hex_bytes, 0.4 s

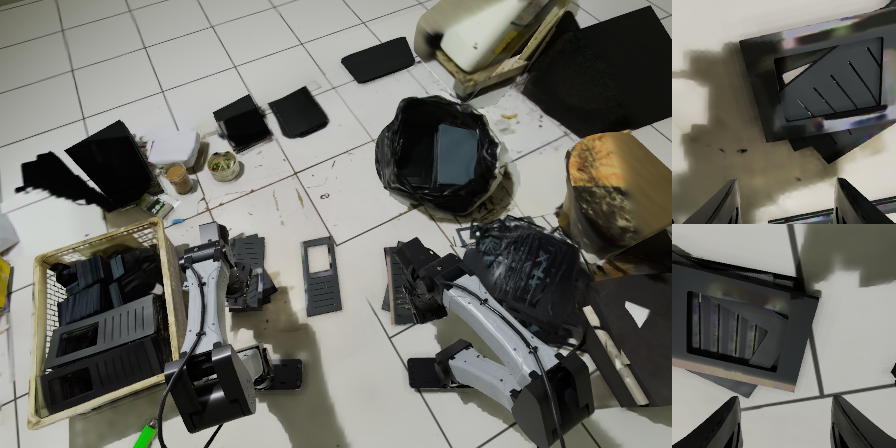R 182 859 227, 0 100 3, 27 2 -96, 46. L -251 856 262, 2 100 3, 10 -3 99, 46. Camera 963, -2 88 47, 100 2 0

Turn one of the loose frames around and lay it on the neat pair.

7B883486B7B67FB8D38AF8077CB86C84580271C8B7
